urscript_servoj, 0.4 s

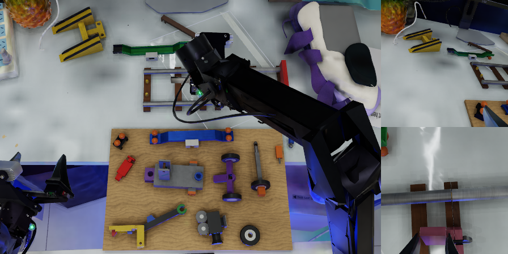R joints 35 118 86 -29 19 34, 438 -71 41, 53 -4 -85, -7 -100 0, 19. L joints -9 1 4 -13 2 -11, 234 263 128, 96 -19 -19, -15 -96 22, 88. Camera -5 -2 855, 37 -2 -93, -4 -100 1
servoj([0.6083, 2.0624, 1.4998, -0.5115, 0.3331, 0.5942]) # right
rq_move(200) # right
servoj([-0.1609, 0.0126, 0.0706, -0.2263, 0.0362, -0.1984]) # left
rq_move(0) # left

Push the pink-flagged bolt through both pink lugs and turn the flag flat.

servoj([0.5365, 2.2935, 1.9698, -1.0248, 0.1415, 0.5617]) # right
rq_move(255) # right
